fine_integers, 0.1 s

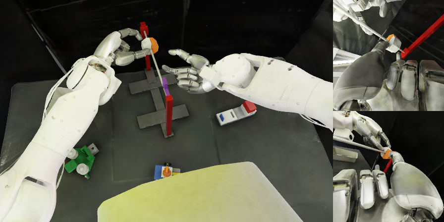R 590 -46 245, 44 86 26, 12 -35 93, 52, tips -55 -65 201, -52 -127 200, -27 -77 97, -7 -79 92, 11 -86 82. L 655 28 260, 28 -82 -49, 95 30 5, 39, tips -51 69 197, -50 118 196, -27 78 98, -5 80 93, 13 86 84. Camera 171 32 800, 41 -7 -91, -17 -99 0
59022,-4599,24539,6564,16890,23591,5155,-5545,-6481,20100,-5151,-12657,20040,-2719,-7689,9666,-739,-7914,9166,1132,-8633,8150,65512,2810,25961,13071,17265,-7082,3918,-5114,6871,19687,-5021,11752,19632,-2657,7793,9848,-550,7956,9350,1251,8551,8410

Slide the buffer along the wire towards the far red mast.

59010,-4640,24585,6560,16883,23576,5442,-5543,-6487,20099,-5148,-12651,20039,-2722,-7692,9663,-746,-7925,9154,1132,-8634,8150,66714,3058,26086,13113,17603,-5885,4167,-5112,6875,19686,-5019,11748,19631,-2657,7793,9848,-545,7947,9360,1251,8552,8410
